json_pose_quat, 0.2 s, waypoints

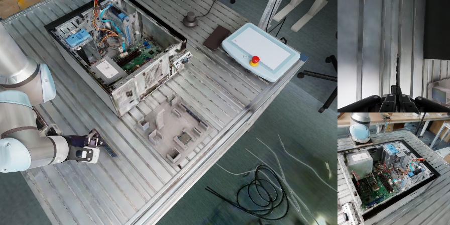R 189 -286 39, 55 1 -83, 83 1 55, 3. Camera 192 -630 763, 31 34 -89, 74 -68 0
{"arm": {"position": [0.189, -0.286, 0.039], "rotation": [0.200, 0.673, 0.682, 0.206], "gripper": 0.003}}

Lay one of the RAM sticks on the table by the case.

{"arm": {"position": [0.189, -0.286, 0.029], "rotation": [0.201, 0.673, 0.682, 0.205], "gripper": 0.000}}
